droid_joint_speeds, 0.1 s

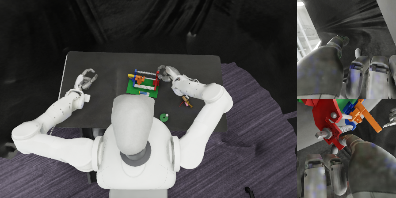R joints 100 -37 -55 82 -23 -36 22, 530 -135 105, 19 74 -64, -97 22 -3, 12, tips -35 -88 192, -34 -108 192, -17 -77 100, 3 -78 93, 23 -84 83. L joints 82 -77 -23 99 -16 -24 22, 491 276 185, 52 -84 -18, 77 55 -34, 30, tips -45 75 198, -43 114 198, -20 75 101, 1 77 96, 18 80 85. Camera -9 -42 1240, 30 -2 -95, -2 -100 1

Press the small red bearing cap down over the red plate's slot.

[-0.04, -0.07, 0.11, 0.02, -0.13, 0.03, -0.10, 1.00, 0.000, 0.000, 0.000, 0.000, 0.000, 0.000, 0.000, 0.000, 0.000, 0.000, 0.000, 0.000, 0.000, 0.000, 0.000, 0.00, 0.00, 0.00, 0.00, 0.00, 0.00, 0.00, 0.66, 0.000, 0.000, 0.000, 0.000, 0.000, 0.000, 0.000, 0.000, 0.000, 0.000, 0.000, 0.000, 0.000, 0.000, 0.000]
